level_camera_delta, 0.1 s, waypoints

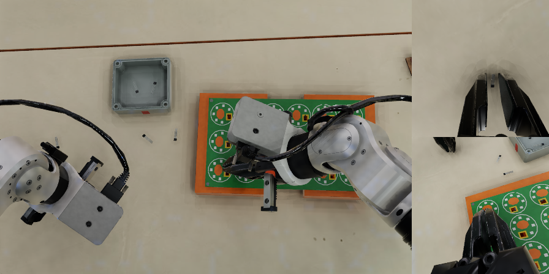R -23 641 135, -77 64 3, 4 1 100, 1. L -211 678 96, 15 98 -9, -58 1 -82, 14. Camera 690, -8 96 26, 100 8 0

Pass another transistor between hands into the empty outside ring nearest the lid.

R500501500499501500499 L498502500500500501501
